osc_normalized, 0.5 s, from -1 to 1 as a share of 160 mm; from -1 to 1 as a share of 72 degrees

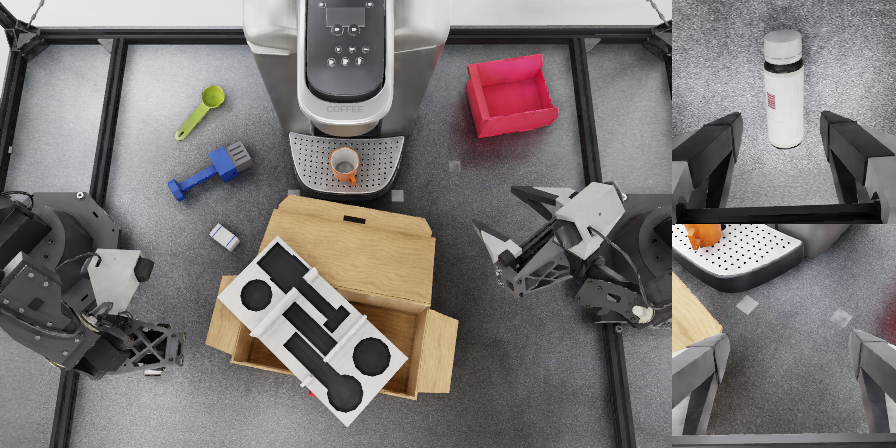R 43 -200 152, 67 56 -49, 63 -77 -1, 67. L -138 294 46, 0 1 -100, -3 -100 -1, 43. Camera -165 1 815, 27 2 -96, 1 -100 -2

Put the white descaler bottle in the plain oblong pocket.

[0.000, 0.000, 0.000, 0.000, 0.000, 0.000, -0.90, -0.002, -0.001, -0.139, 0.000, 0.000, 0.000, -0.23]
